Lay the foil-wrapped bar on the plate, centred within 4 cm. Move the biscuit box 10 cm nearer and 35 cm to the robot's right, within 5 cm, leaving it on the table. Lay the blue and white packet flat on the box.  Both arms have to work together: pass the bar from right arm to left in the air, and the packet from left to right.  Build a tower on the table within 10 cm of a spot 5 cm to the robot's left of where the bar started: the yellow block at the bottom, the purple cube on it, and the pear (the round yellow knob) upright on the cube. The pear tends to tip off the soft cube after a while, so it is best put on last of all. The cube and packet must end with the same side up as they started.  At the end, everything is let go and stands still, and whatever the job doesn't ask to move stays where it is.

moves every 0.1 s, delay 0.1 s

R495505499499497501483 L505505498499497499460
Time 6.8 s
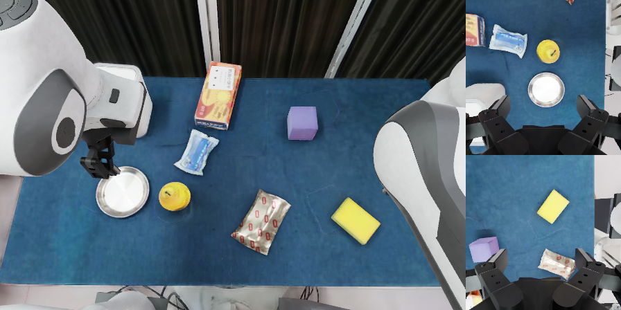C569 R565638299499600499490499400085e558555181 L444641308502600499490499400085e432555192

R491511499499494502483 L510511497498494497460
R484520498498489504486 L518520495497491495460
R480525498498486505495 L522524496496488495460
R478527498498486506500 L524526494495487495460
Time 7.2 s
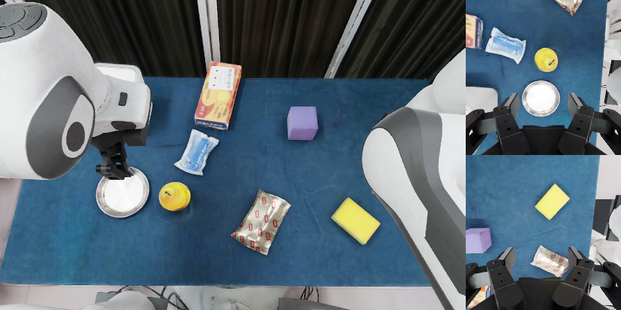C569 R560644298495600497503497400068e560554183 L449646306507600495502495400058e432555193

R479525498499486506500 L524525495495487494460
R480525497499486506500 L523525494495488494460
R479525496499486506500 L523525494495488495465
R479526496499486506500 L524525495495487495475
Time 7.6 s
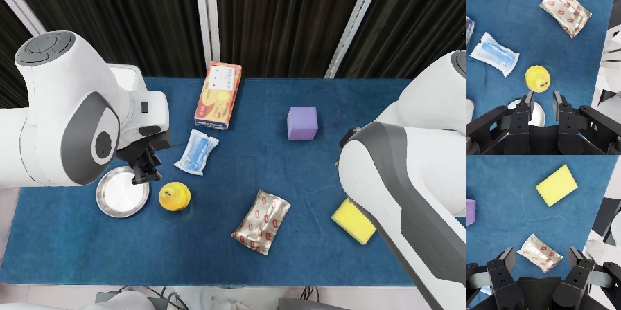C569 R551655296488599492525495403068e563552188 L459657303517598489520486403021e433552199

R479526496499486507500 L524525495494487495484
R480526495500486507500 L524525494493488495494
R480526495500486507500 L524524495493488496500
R480526494500486507500 L524525495494488496500
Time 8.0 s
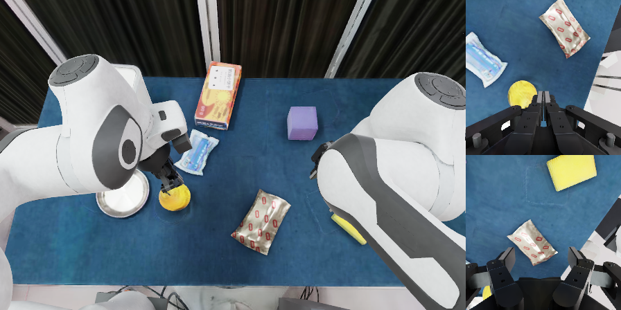C569 R543666294481597487546497411068e566550196 L468667301526595484537475410001e433550208

R479526494500486507500 L524526494493488496500
R480526493501486507500 L524526494492488496499
R480525492501486508500 L524524495492488496499
R481525491501487508500 L524524496492488496499
